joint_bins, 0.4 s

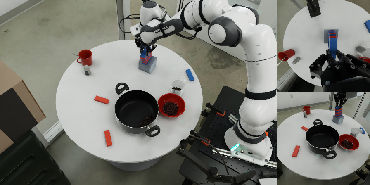R joints -28 41 13 -93 -12 136 -104, 674 -206 191, 6 0 -100, -100 -8 -6, 29. Camera 170 679 1243, 30 -48 -82, -85 -53 1

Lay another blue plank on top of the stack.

128 128 128 128 128 128 128 0
